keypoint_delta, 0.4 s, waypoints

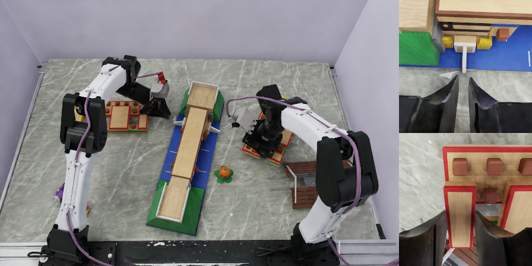R 232 911 496, -17 98 13, 46 -4 89, 31. L -79 911 633, 86 48 -18, -20 -1 -98, 11. Camera 974, 3 85 52, 100 -3 0

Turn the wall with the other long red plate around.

R493508484498495524463497471 L500500500499500496501500504
